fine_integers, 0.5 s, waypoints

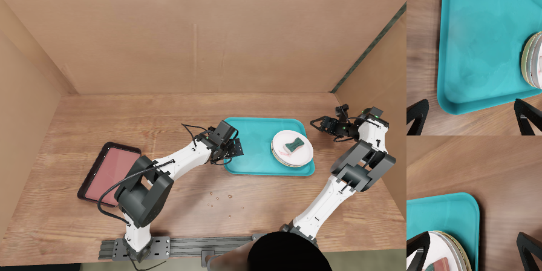R 474 -521 84, 59 42 -69, 0 -86 -52, 93. L 338 -90 102, 27 -47 -84, 6 -86 50, 93. Camera -1 37 847, 50 -2 -87, -3 -100 1
47434,-52058,8409,-24878,2246,-8074,9320,33805,-9013,10176,26017,1744,3312,9342

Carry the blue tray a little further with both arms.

47494,-51615,11441,-24363,2175,-8526,9399,33889,-9091,11914,25785,1673,3634,9435
